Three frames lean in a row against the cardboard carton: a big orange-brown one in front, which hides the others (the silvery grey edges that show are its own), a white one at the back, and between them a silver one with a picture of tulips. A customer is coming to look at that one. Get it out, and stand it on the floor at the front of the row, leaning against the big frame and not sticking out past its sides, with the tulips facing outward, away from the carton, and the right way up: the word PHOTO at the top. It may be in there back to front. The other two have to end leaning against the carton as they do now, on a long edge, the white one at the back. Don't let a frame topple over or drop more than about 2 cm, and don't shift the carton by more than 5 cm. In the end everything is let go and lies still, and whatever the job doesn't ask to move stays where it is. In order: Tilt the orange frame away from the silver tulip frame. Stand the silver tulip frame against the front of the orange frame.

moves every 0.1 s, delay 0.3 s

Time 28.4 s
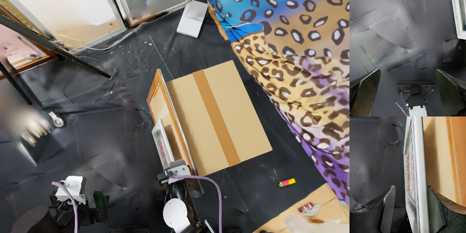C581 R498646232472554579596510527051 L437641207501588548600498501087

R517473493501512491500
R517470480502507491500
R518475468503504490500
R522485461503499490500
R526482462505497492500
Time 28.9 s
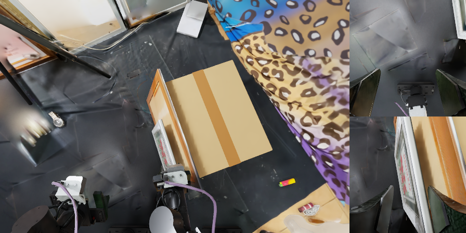C581 R498638232483552584598505517054 L437641207501588548600498501087

R529483468506497493500
R524487478505498493500
R518484482507497493500
R515478483509496494500
R513482487507497494500
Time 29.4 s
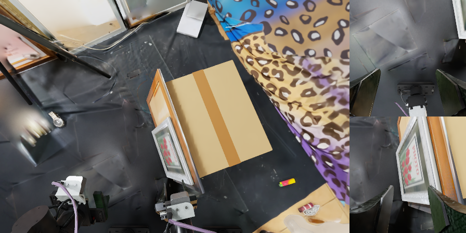C581 R502629219479547586597503523054 L437641207501588548600498501087

R511485493506499495500
R509493499504502496500
R506498502502502496500
R506499502502503496500
R506499502502503496500
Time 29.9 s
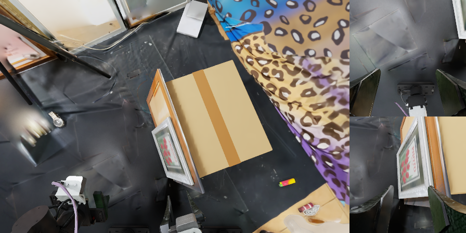C581 R505623213474542587596499529054 L437641207501588548600498501087

R505499502502503497500
R504499501501502497500
R503500501
hold
hold
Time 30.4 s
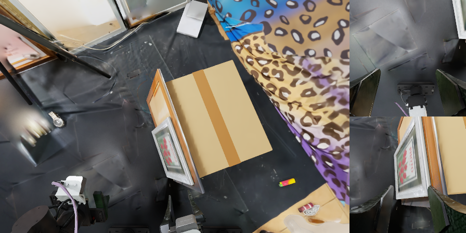C581 R506623213476541588596497528054 L437641207501588548600498501087

hold
hold
hold
hold
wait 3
R500502499
